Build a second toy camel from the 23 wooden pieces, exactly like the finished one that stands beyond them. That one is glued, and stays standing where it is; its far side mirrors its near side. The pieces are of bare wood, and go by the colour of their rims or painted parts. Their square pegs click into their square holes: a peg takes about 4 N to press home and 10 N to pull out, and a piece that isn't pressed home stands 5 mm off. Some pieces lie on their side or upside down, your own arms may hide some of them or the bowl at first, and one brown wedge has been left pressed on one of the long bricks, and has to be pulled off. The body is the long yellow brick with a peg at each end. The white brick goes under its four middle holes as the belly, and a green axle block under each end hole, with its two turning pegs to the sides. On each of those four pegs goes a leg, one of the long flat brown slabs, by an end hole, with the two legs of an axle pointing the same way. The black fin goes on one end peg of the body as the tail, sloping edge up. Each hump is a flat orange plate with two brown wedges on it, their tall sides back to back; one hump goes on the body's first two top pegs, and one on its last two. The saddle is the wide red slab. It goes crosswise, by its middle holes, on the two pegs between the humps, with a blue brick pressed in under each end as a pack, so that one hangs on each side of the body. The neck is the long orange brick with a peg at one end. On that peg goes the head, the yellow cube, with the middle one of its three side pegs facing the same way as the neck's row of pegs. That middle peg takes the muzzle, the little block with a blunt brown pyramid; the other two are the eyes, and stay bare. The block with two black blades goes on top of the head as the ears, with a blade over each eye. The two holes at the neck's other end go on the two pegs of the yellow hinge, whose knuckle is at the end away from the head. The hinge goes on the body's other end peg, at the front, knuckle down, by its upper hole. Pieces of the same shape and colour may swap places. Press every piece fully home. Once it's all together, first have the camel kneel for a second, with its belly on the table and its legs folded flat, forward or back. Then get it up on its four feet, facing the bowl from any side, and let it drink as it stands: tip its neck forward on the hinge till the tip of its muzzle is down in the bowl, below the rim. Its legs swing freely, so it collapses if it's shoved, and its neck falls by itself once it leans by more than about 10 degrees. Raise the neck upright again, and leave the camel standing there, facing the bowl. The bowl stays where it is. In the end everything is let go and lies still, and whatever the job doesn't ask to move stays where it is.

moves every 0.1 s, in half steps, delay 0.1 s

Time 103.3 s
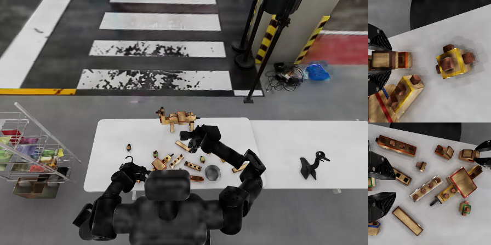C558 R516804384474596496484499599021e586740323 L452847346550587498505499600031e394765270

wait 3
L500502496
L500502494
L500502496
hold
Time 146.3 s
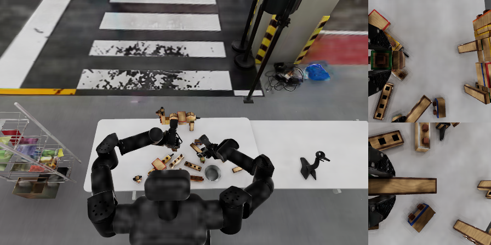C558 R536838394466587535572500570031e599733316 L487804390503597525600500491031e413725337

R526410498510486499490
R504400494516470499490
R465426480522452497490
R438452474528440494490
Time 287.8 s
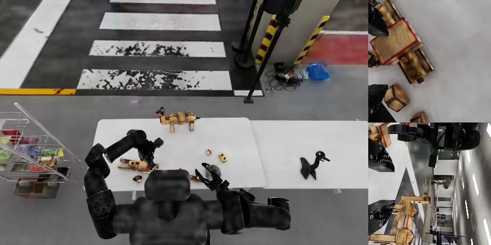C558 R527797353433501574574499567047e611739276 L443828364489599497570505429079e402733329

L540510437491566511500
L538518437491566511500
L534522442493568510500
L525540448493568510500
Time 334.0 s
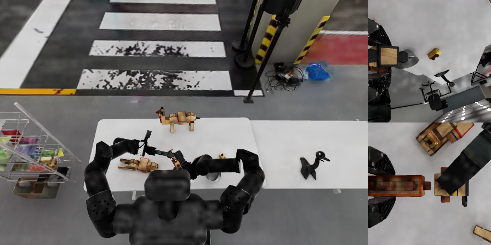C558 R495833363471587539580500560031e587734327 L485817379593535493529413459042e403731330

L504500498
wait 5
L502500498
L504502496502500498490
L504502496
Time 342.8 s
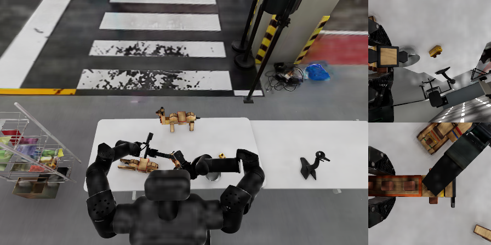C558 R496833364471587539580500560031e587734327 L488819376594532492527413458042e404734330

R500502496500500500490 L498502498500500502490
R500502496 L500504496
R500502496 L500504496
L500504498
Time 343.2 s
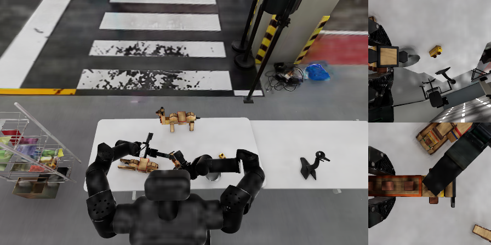C558 R495833364471587540580500560031e587734327 L488819376594533492527413458042e404734330

L500502498
L500502498
L500504498
L500504498
L500504498
L500504498
L500504498
L500504498
L500504498
L500502498
L500504498500500500517
L500504498500500500517
R502502496 L500502498498500500514
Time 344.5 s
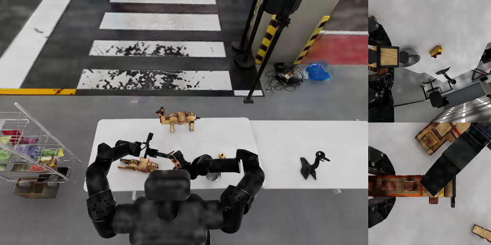C558 R494832364470586540580500560031e586734327 L488819375594533492527413458048e404734330

R513512491 L494496506500498500506
R513512491 L497496510
R508508495 L497496508
R504504498 L498498504
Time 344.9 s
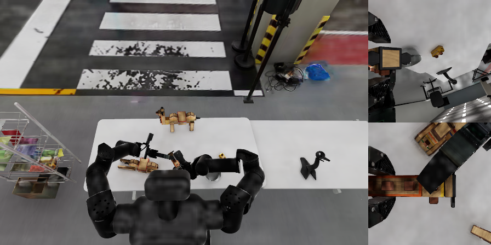C558 R495832364470587540580500560031e586734327 L488820375594533492527413459058e404734330

R504504498
hold
hold
L486494503
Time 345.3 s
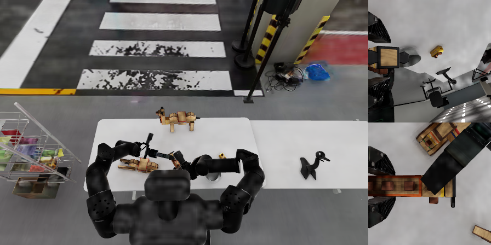C558 R495833363471587540580500560031e586734327 L488819375594533492527413459058e404734330

L470490504
L440486502
L420488497
R502500502502482496490 L390490499
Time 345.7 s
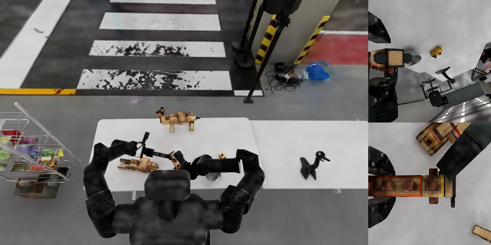C558 R495833364471587540580500560031e586734327 L480817376594533492527413459058e400732329

R502502502503464492490 L372492500
R509500509507448488490 L436490504
R513502511507436484490 L516484505e488494495
R519504515507432482490 L574480499e504504502
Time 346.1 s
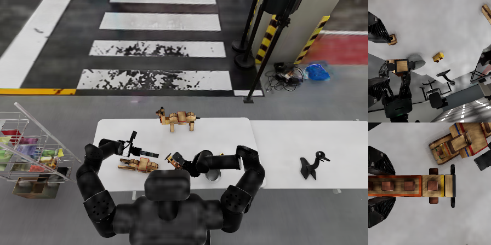C558 R496834363466588534563495577031e586730329 L462815377594534493528413459058e394729326

R521504517509432483490e489462523 L584488501
R523508515509432481490e489468519 L556496492
R525510510507434482490 L521498491
R523508513509434483490 L500504496
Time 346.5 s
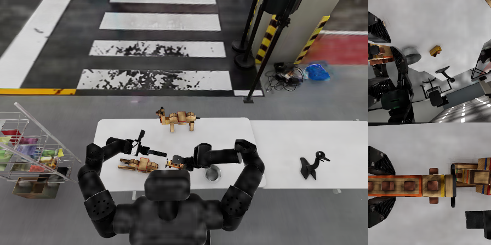C558 R500836365463591520516485597031e584722334 L476812377594533492527413458058e396730327

R527510512509432483490 L500504496
R529514510507432482490 L500502496
R529514514509432481490 L500502498
R529516516509432481490
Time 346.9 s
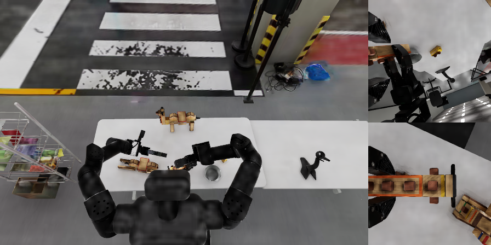C558 R504838367468594507459480589031e578715339 L475813377594533492527413459058e396730327

R531516514507434482490
R529516516509434481490e465496514
R529516518509432481490e463500512
R525520512507434482490
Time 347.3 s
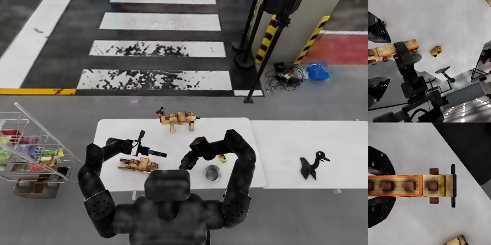C558 R509842369479598499419483556031e570712343 L475813377594533492527413459058e396730327

R525522512507434482490
R523520515509432481490
R523520517509432481490
R517526513507432482490e452524503
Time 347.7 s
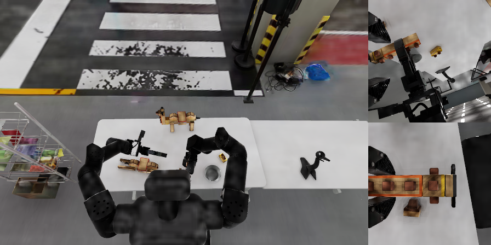C558 R514846371493600497401493509031e560713346 L475813377594533492527413459058e396730327

R515530513509432483490e458534499
R502536502503464492490
R494538494500490498490
R502524500
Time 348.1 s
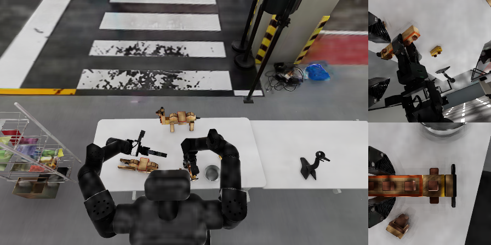C558 R516852372502600500404502473031e552718346 L475813377594533492527413459058e396730327

R502510498e506516496
Re508508497
hold
hold
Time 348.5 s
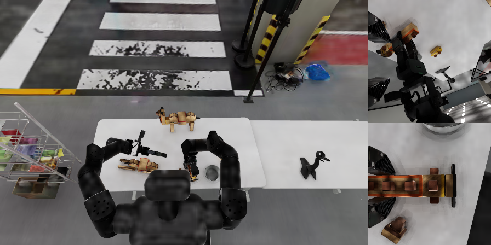C558 R516855372503600501404503473031e552721345 L475813377594533492527413459058e396730327

hold
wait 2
R500504502
R498510502
R498514500
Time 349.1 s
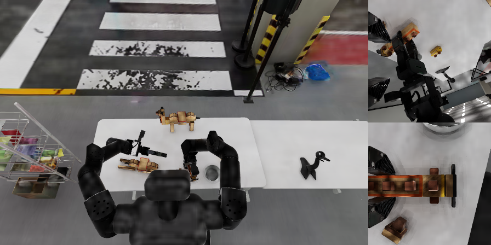C558 R516855373503600501404503473031e551722345 L475813377594533492527413459058e396730327

R500514498e511524491
R502512498e515526491
R498510498500504502490
R496508498
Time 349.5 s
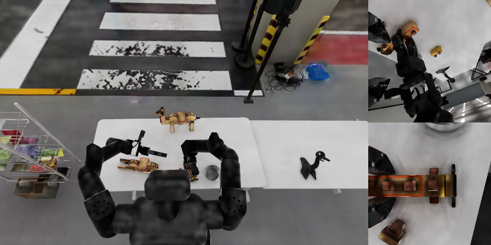C558 R516857373503600501404503472031e552725344 L475813377594533492527413459058e396730327

R500504500
hold
hold
hold
R500502500500500500517
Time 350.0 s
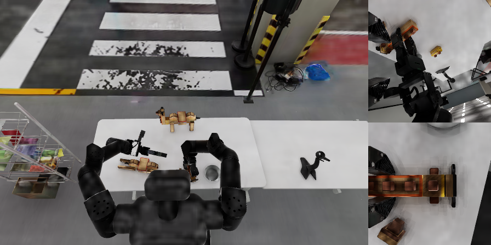C558 R516858373503600501404503473031e552726343 L475813377594533492527413459058e396730327

R500502500500500500517
R500500500500500500514
R500500498500500500506
hold
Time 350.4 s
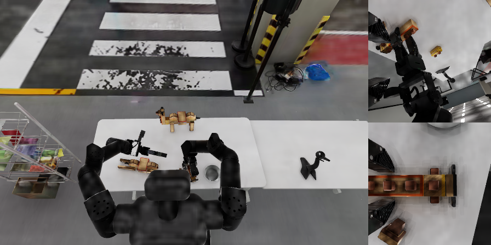C558 R516858373503600501404503473046e552726343 L475813377594533492527413459058e396730327

hold
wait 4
R500486502
R500472500
R496456504502496502500
